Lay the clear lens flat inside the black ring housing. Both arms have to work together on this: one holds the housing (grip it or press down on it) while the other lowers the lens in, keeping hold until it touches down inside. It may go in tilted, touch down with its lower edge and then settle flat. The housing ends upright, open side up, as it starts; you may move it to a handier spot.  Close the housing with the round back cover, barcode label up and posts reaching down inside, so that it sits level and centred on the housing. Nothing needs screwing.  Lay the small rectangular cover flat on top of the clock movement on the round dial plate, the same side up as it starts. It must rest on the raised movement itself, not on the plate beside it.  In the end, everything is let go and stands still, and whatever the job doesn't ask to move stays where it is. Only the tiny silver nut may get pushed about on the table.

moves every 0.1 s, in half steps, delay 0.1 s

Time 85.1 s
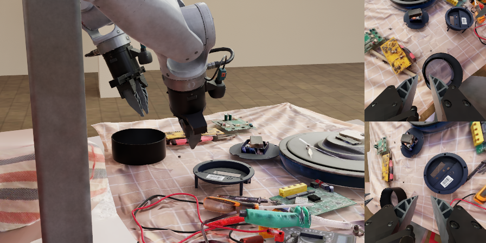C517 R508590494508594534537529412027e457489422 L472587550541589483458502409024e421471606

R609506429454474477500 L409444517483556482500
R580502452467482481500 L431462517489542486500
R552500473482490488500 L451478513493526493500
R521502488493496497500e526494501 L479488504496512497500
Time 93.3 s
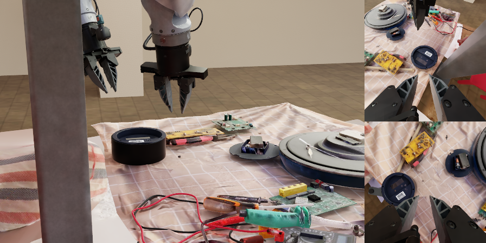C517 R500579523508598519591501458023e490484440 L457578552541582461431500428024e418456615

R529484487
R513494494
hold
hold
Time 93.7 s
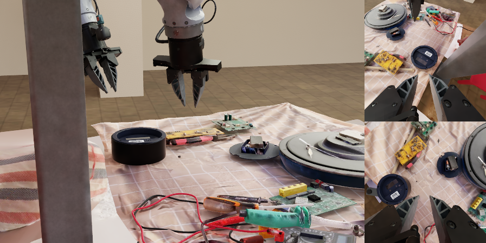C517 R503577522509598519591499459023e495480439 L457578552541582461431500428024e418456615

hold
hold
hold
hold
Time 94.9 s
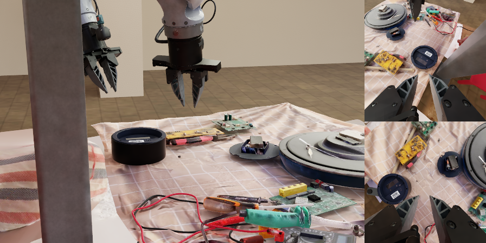C517 R503577522509598519591500459023e495480438 L457578552541582461431500428024e418456615

hold
hold
hold
hold
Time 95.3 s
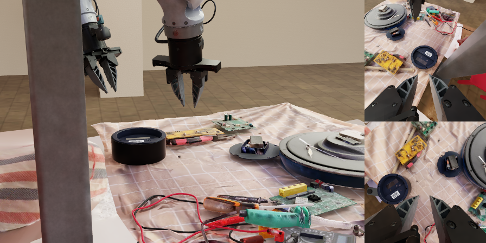C517 R503577522509598519591500459023e495480438 L457578552541582461431500428024e418456615

done
